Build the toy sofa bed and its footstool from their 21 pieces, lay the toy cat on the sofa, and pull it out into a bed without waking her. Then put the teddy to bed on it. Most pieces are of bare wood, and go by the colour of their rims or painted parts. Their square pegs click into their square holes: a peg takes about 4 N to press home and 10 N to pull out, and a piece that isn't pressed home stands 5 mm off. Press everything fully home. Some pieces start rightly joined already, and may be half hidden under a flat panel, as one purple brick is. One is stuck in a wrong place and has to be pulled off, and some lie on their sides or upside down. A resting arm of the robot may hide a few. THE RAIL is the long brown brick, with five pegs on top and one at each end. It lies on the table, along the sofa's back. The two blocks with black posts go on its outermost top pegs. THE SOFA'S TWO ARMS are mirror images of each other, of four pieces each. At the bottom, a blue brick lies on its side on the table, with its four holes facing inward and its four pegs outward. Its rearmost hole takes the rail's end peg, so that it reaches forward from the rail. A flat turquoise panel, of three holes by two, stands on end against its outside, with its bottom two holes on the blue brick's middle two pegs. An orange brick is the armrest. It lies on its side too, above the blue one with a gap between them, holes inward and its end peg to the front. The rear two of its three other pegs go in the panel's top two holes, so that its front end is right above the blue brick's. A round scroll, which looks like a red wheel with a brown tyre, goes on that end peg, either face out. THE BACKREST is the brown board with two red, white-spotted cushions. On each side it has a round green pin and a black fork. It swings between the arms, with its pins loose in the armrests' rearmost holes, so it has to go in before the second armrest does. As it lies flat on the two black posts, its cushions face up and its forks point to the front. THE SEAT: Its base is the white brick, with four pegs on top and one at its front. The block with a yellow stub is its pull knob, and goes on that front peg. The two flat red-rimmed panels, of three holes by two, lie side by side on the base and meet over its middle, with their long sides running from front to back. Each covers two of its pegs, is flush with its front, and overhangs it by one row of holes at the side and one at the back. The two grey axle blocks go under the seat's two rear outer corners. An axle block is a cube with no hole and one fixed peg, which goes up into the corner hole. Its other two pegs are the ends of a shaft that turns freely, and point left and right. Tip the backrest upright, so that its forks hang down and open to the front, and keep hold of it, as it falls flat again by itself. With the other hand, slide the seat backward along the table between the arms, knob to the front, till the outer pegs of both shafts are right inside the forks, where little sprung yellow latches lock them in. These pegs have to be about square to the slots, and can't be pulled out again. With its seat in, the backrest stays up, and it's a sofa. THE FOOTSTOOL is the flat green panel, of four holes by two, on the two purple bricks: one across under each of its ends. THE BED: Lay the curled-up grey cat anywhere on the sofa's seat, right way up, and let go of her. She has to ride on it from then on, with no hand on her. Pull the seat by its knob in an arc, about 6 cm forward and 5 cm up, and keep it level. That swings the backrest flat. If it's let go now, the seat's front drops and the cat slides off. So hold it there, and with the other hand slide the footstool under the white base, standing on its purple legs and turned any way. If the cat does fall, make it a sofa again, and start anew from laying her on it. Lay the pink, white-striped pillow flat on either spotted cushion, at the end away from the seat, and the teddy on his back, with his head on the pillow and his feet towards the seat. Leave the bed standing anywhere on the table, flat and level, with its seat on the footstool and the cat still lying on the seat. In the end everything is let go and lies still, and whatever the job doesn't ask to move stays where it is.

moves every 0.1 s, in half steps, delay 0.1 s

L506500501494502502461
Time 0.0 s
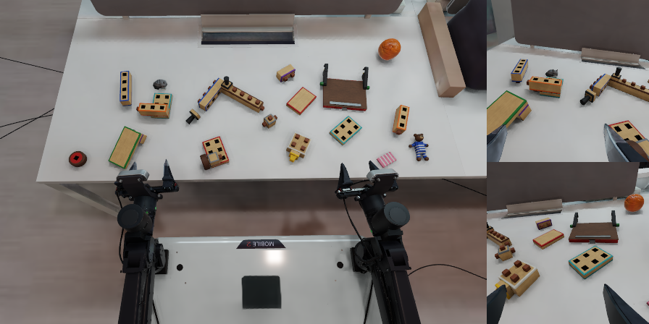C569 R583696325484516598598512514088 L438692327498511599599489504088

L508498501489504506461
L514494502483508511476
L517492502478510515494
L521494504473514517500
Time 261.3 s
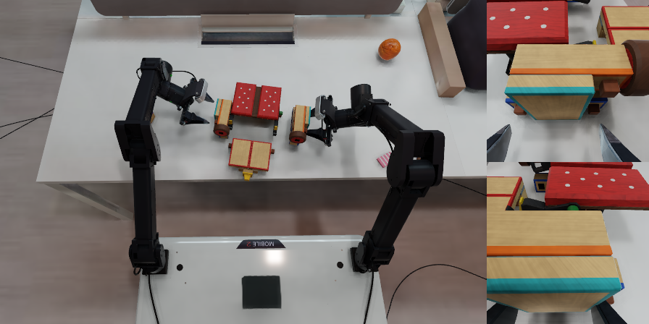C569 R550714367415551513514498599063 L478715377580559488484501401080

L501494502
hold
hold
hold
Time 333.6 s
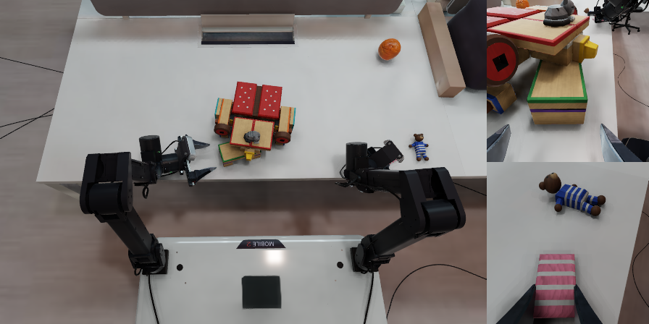C569 R621727338576551541548499412035 L480719340593525527528501404082

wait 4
R497480503500498500490
R494460505500496500490
R480454516498484501490
R466462522497472503490
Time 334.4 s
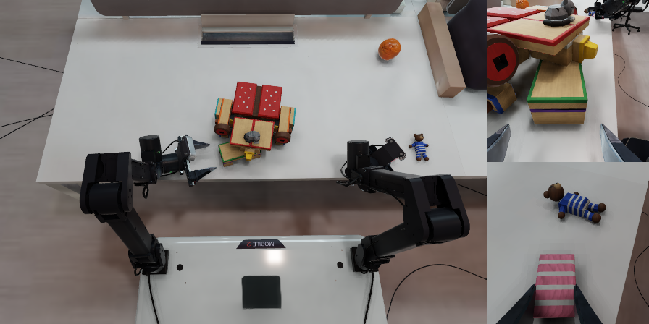C569 R620723339575551543550500413035 L480719340593525527528501404082

R454470529497462503490
R450472533497458500490
R446472535499456498490
R445470537500456500490
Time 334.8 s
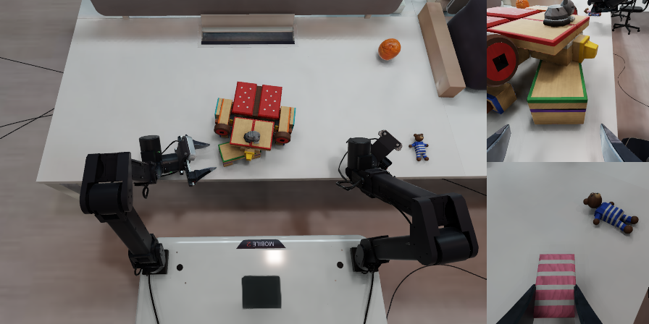C569 R612717344562552558568500427035 L480719340593525527528501404082

R445470537500456500490
R442472536500456500490
R443470538502456499490
R442468539502456499490
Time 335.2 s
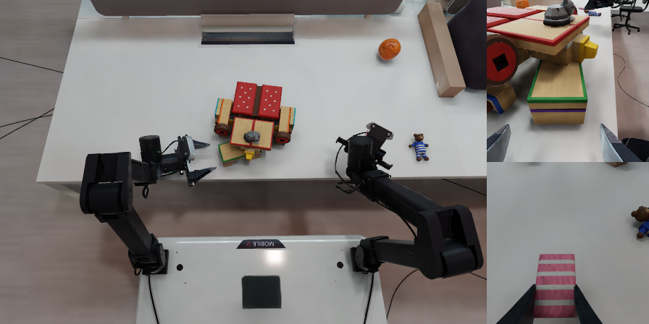C569 R602713350544554572586499449035 L480719340593525527528501404082

R442466539504456499490
R440466538504454499490
R440466538504454499490
R440466538503454500490
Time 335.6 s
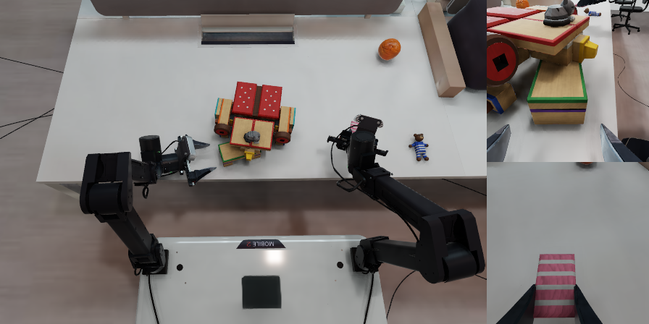C569 R591709357522554581597499474035 L480719340593525527528501404082

R440468538503456500490
R441476535502454499490
R441478532502454499490
R441478532502454499490
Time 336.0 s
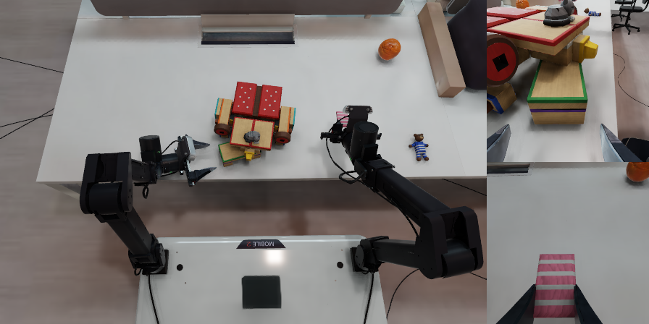C569 R580704364499553585600500502035 L480719340593525527528501404082

R441476532503454500490
R440478530503454500490
R439480529503454500490
R439482529502454499490
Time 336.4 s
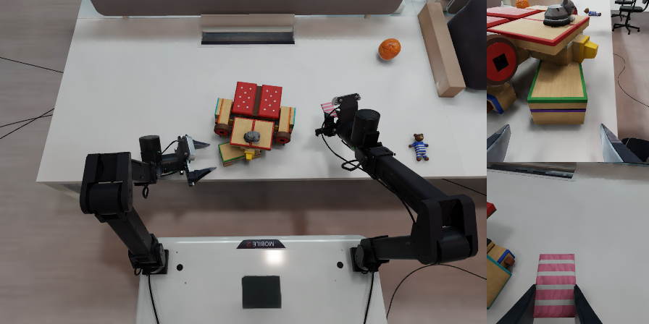C569 R570701370475553581596500529035 L480719340593525527528501404082

R441484529502454499490
R443482528500454500490
R442484526501452502490
R440486525501452502490
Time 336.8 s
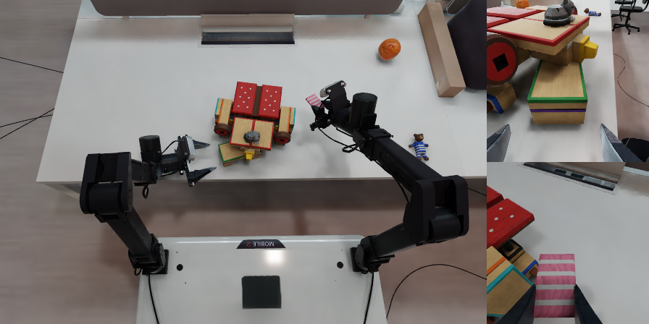C569 R559699377454553571584500554035 L480719340593525527528501404082

R441488522503452500490
R441488522503454500490
R439486523500452500490
R439488526500452500490
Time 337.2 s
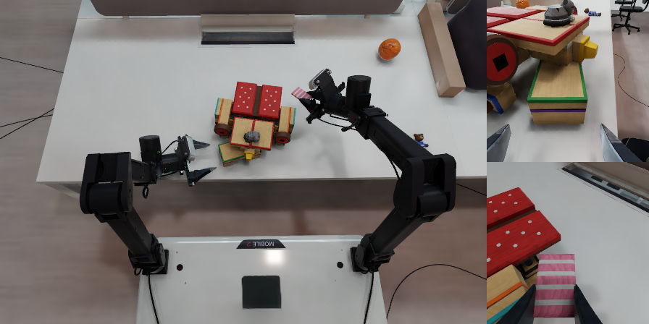C569 R549698383436553556566500575035 L480719340593525527528501404082

R442488524500452500490
R442490521498452501490
R441492516500452503490
R443494512498454504490
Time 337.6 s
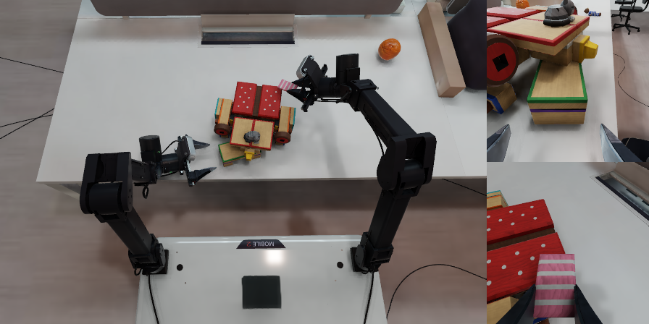C569 R538697391424554536542500591035 L480719340593525527528501404082

R463494499498468504490
R468500489499472506490
R467498494501470507490
R469500494499474508490
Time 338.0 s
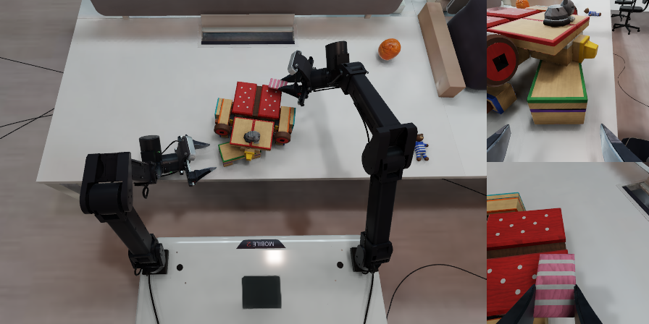C569 R531698393418554520524500597035 L480719340593525527528501404082

R482506487498484507490
R491506489499492506490
R492504493501494507490
R491504495501494507490
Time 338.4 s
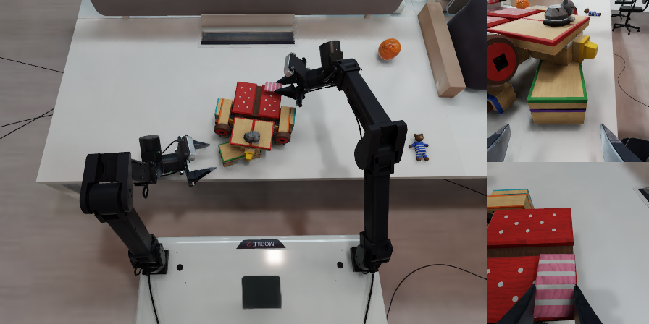C569 R528701393416553513516501599035 L480719340593525527528501404082

R491504495501494507490
R492502493499494506490
R493498495499494506490
R493496495499496506490
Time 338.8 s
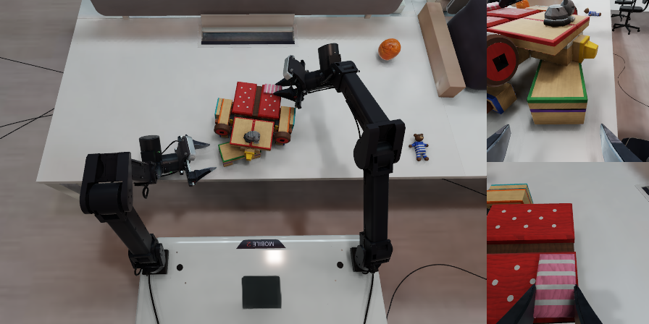C569 R528704393416553512515501599035 L480719340593525527528501404082

R495498494
R495498494
R498498494
R498498494
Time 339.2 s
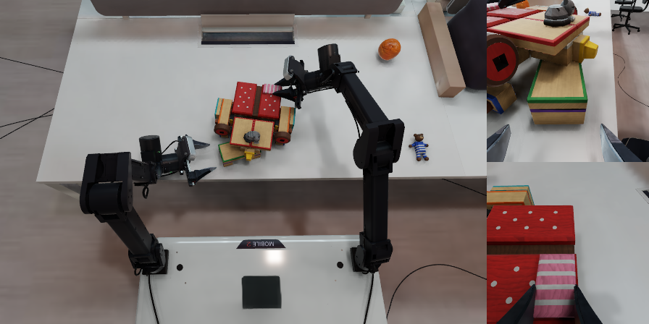C569 R527704393415551512514500599035 L480719340593525527528501404082

R498498494
R498498494
R498498494
R498498494
R499498496
R499498496
R499498496
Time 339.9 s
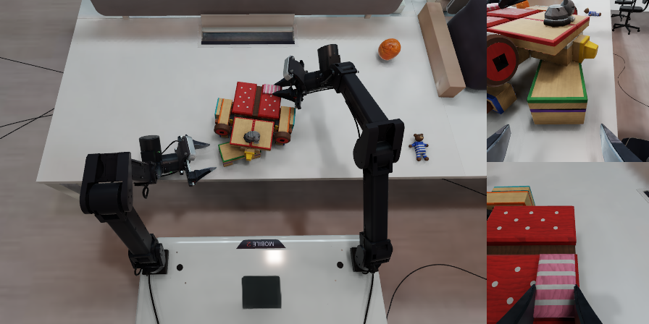C569 R527704393415551511514501599035 L480719340593525527528501404082

hold
hold
hold
hold
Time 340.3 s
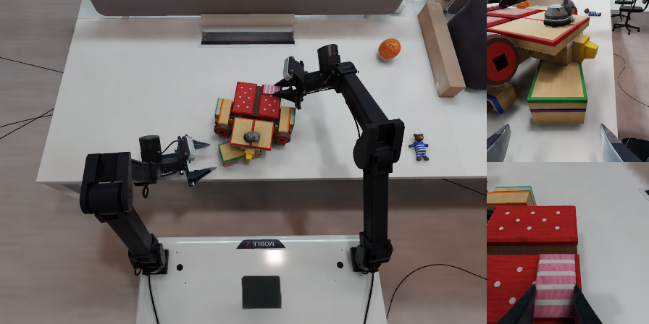C569 R527704392415551511514502599035 L480719340593525527528501404082

R500498500500500500514
R500498500500500500509
R500498500503500500506
R501498504
R501498504
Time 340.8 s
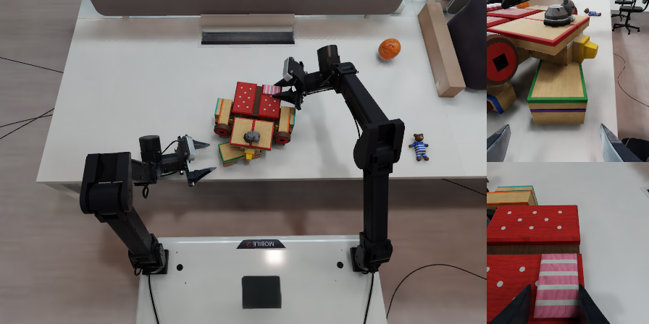C569 R527704392415551510513502599044 L480719340593525527528501404082

R501498504
R520482502
R537466498
R547454495
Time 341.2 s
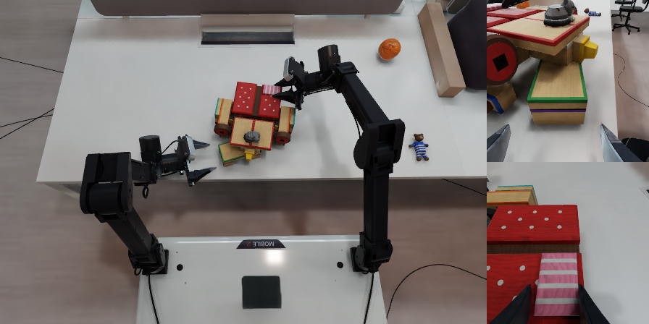C569 R529703392415552511514502599044 L480719340593525527528501404082

R548448492
R542468489498504501500
R539488484497508503500
R551500480497514500500
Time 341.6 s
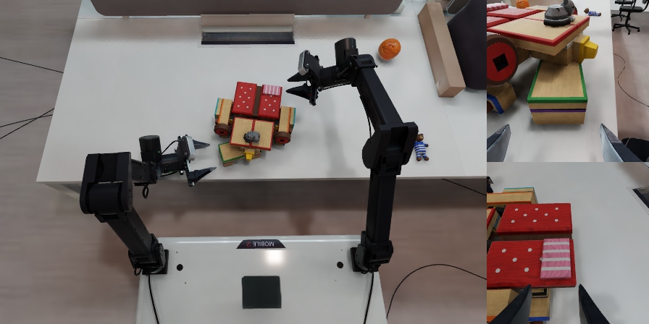C569 R538697391416552513517502599044 L480719340593525527528501404082

R563506480499520498500
R547500491502516499500
R545502489502518499500
R554510477499520498500
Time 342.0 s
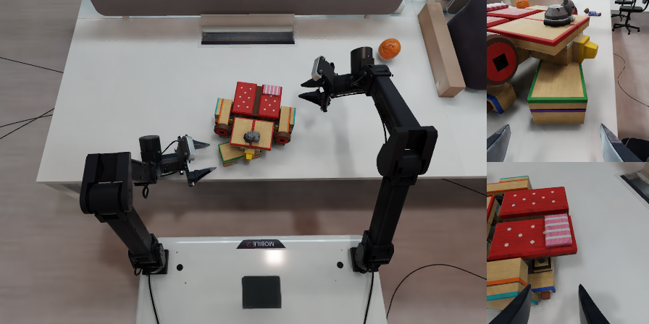C569 R548698387418554521527503596044 L480719340593525527528501404082

R567508474497524497500
R575508478497526497500
R571510476497526497500
R568512476497524497500
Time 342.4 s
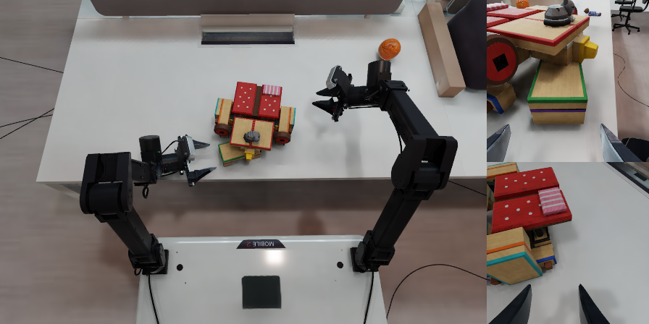C569 R561700381423556532541505591044 L480719340593525527528501404082

R569510478499524498500
R571510476499526498500
R570510475497526497500
R544506488500516497500
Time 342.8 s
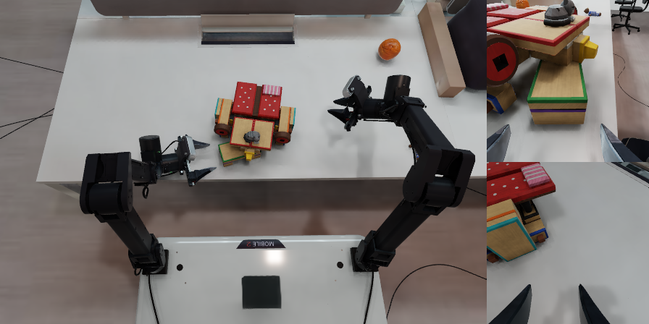C569 R574702375431558542555505583044 L480719340593525527528501404082

R543506486500516497500
R555510479497520497500
R574512474497524497500
R547508485499516498500
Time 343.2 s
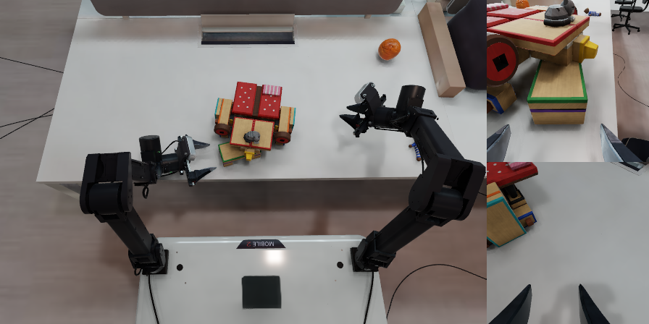C569 R585704371438560550565505576044 L480719340593525527528501404082

R543510486499516498500
R553510480497520497500
R573512472496524495500
R546508484499516498500
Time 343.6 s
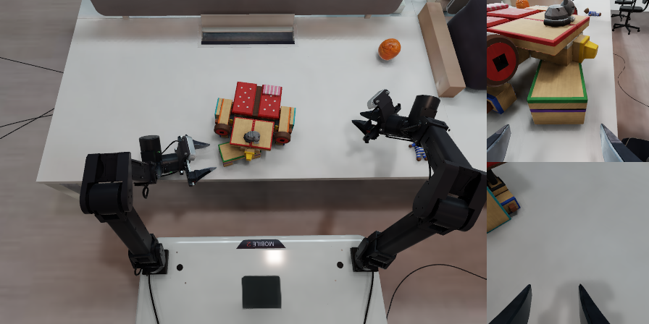C569 R595706367445562556574505567044 L480719340593525527528501404082

R543510483499516498500
R555510479497520497500
R574512474496524495500
R546508484499516498500
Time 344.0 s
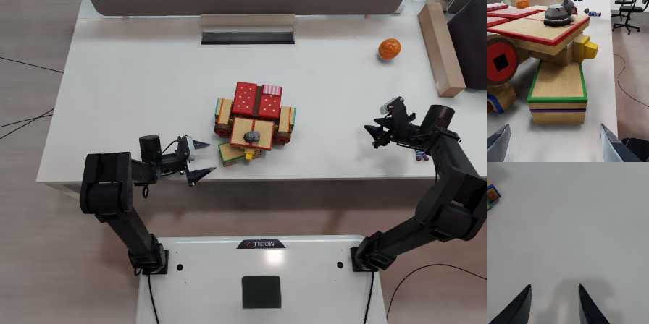C569 R605707362454564561582504557044 L480719340593525527528501404082

R545510482499516498500
R556510478499520498500
R573514472497524497500
R545510482497514497500
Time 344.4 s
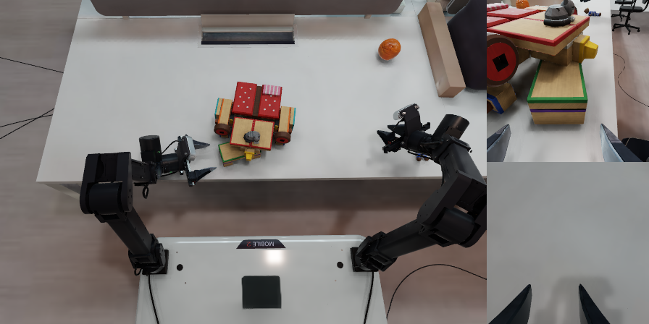C569 R616709358463566565588504547044 L480719340593525527528501404082

R543508483497514497500
R556510478497520497500
R573514469496526498500
R546510481499516498500
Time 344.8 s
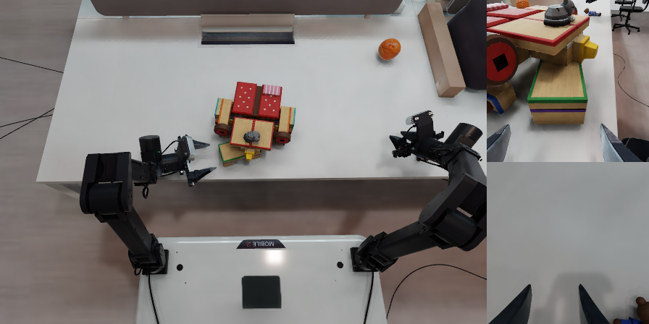C569 R626711353472568568593503536044 L480719340593525527528501404082

R545510482499516498500
R556512478497520497500
R571514471495524497500
R545512482496516498500
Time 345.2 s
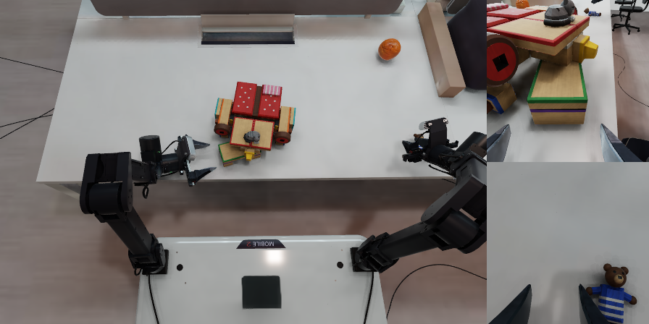C569 R637712349482569570597501524044 L480719340593525527528501404082

R537512486497512500500
R540510486500512500500
R543510483499514498500
R534508488499512498500
